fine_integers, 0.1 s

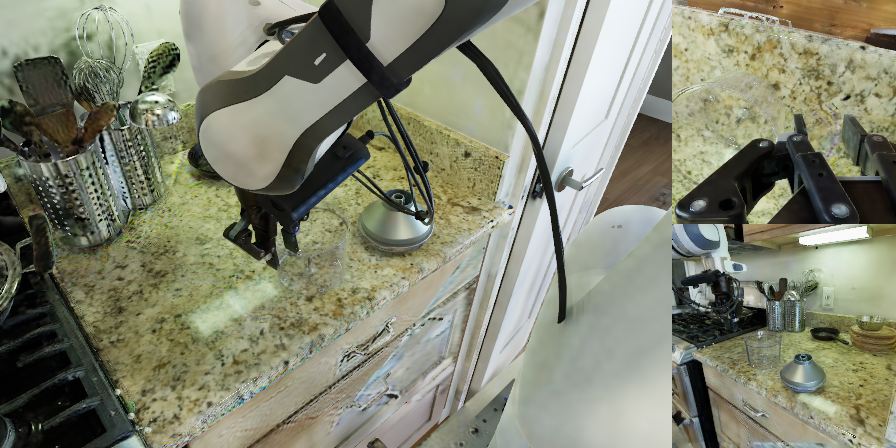R 368 82 147, 3 -12 -99, -22 97 -12, 32. Camera -53 316 580, 62 -48 -63, -61 -79 0
36769,8194,14672,-3514,31009,-1871,3222

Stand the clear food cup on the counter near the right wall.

41456,5971,14362,-4203,30986,-1880,3213
